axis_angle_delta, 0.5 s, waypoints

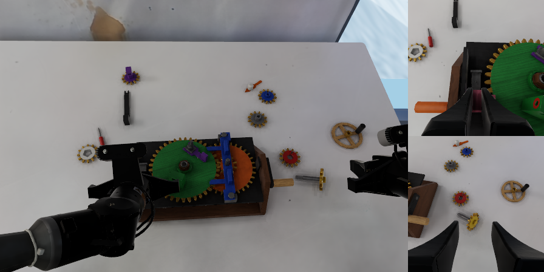R 239 -315 197, 65 13 -75, 20 -98 0, 39. L 251 120 115, 65 3 -76, 6 -100 0, 10. Camera 2 4 683, 52 -3 -85, -2 -100 2

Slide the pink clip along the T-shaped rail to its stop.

right position: -0.1 0.1 0.0; rotation: 0.04 0.35 -0.94 0.3; gripper: 4.0
left position: -0.1 0.3 0.0; rotation: 0.41 -0.24 0.88 0.9; gripper: 0.0
